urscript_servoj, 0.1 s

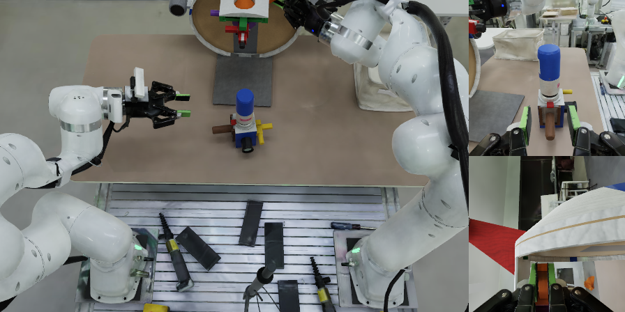R joints 32 4 -13 -119 129 134 -47, 657 -85 310, 63 78 0, -1 0 -100, 13. L joints -24 -39 21 -164 -77 119 124, 341 174 228, 14 -96 -23, -99 -14 0, 47. Camera -245 18 1165, 42 2 -91, 2 -100 -1
servoj([0.5526, 0.0698, -0.2303, -2.0721, 2.2475, 2.3316, -0.8173]) # right
rq_move(218) # right
servoj([-0.4151, -0.6862, 0.3684, -2.8648, -1.3436, 2.0754, 2.1677]) # left
rq_move(118) # left

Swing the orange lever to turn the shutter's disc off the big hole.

servoj([0.5504, 0.0099, -0.2377, -2.1451, 2.2251, 2.3118, -0.8217]) # right
rq_move(255) # right
rq_move(119) # left
